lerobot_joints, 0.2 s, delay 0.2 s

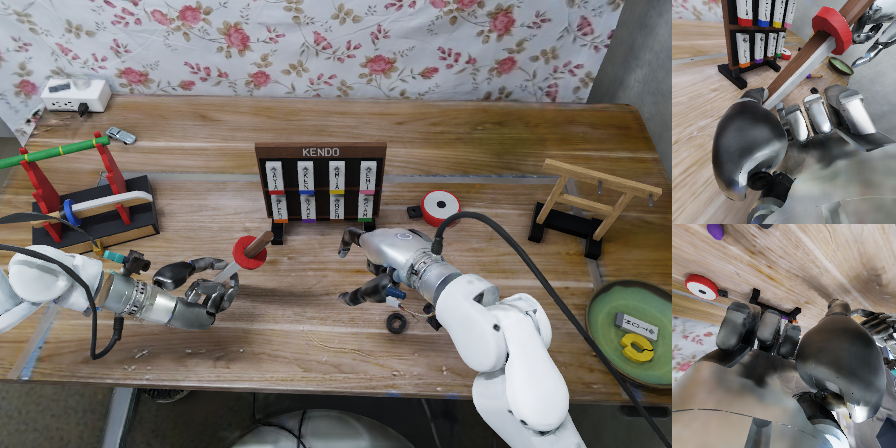R joints -72 -30 -12 -146 -54 -20 49, 419 -50 181, 9 65 -75, -100 3 -9, 62, tips 24 -123 250, 24 -199 249, 29 -143 144, 51 -138 138, 63 -148 117. L joints 29 78 55 -105 165 24 46, 470 151 118, 77 -62 -13, -60 -65 -47, 10, tips -39 159 225, -39 180 226, -14 157 133, 6 160 130, 24 168 117. Camera 32 -28 877, 57 0 -82, -1 -100 0
{"right_j1.pos": -72.3, "right_j2.pos": -29.8, "right_j3.pos": -12.2, "right_j4.pos": -145.7, "right_j5.pos": -54.5, "right_j6.pos": -19.6, "right_j7.pos": 49.1, "right_grip.pos": 66, "right_thumb_x.pos": 23.8, "right_thumb_y.pos": -123.2, "right_thumb_z.pos": 249.9, "right_index_x.pos": 23.9, "right_index_y.pos": -198.9, "right_index_z.pos": 248.8, "right_middle_x.pos": 28.6, "right_middle_y.pos": -142.8, "right_middle_z.pos": 144.4, "right_ring_x.pos": 50.8, "right_ring_y.pos": -138.5, "right_ring_z.pos": 137.7, "right_little_x.pos": 63.4, "right_little_y.pos": -148.1, "right_little_z.pos": 117.0, "left_j1.pos": 29.1, "left_j2.pos": 77.9, "left_j3.pos": 55.5, "left_j4.pos": -105.0, "left_j5.pos": 164.6, "left_j6.pos": 24.5, "left_j7.pos": 46.3, "left_grip.pos": 11, "left_thumb_x.pos": -39.1, "left_thumb_y.pos": 158.6, "left_thumb_z.pos": 225.3, "left_index_x.pos": -39.0, "left_index_y.pos": 180.1, "left_index_z.pos": 226.0, "left_middle_x.pos": -14.1, "left_middle_y.pos": 157.5, "left_middle_z.pos": 133.1, "left_ring_x.pos": 5.5, "left_ring_y.pos": 159.9, "left_ring_z.pos": 130.3, "left_little_x.pos": 23.5, "left_little_y.pos": 168.2, "left_little_z.pos": 116.8}

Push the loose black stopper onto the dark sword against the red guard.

{"right_j1.pos": -75.0, "right_j2.pos": -33.7, "right_j3.pos": -9.5, "right_j4.pos": -140.4, "right_j5.pos": -54.4, "right_j6.pos": -16.0, "right_j7.pos": 46.7, "right_grip.pos": 59, "right_thumb_x.pos": 25.0, "right_thumb_y.pos": -126.1, "right_thumb_z.pos": 249.4, "right_index_x.pos": 24.7, "right_index_y.pos": -196.5, "right_index_z.pos": 248.5, "right_middle_x.pos": 28.6, "right_middle_y.pos": -142.8, "right_middle_z.pos": 144.4, "right_ring_x.pos": 50.8, "right_ring_y.pos": -138.5, "right_ring_z.pos": 137.7, "right_little_x.pos": 63.3, "right_little_y.pos": -148.3, "right_little_z.pos": 117.0, "left_j1.pos": 29.1, "left_j2.pos": 77.9, "left_j3.pos": 55.5, "left_j4.pos": -105.0, "left_j5.pos": 164.6, "left_j6.pos": 24.5, "left_j7.pos": 46.3, "left_grip.pos": 0, "left_thumb_x.pos": -39.5, "left_thumb_y.pos": 158.1, "left_thumb_z.pos": 225.6, "left_index_x.pos": -39.0, "left_index_y.pos": 180.0, "left_index_z.pos": 225.9, "left_middle_x.pos": -14.1, "left_middle_y.pos": 157.5, "left_middle_z.pos": 133.1, "left_ring_x.pos": 5.5, "left_ring_y.pos": 159.9, "left_ring_z.pos": 130.3, "left_little_x.pos": 23.5, "left_little_y.pos": 168.2, "left_little_z.pos": 116.8}
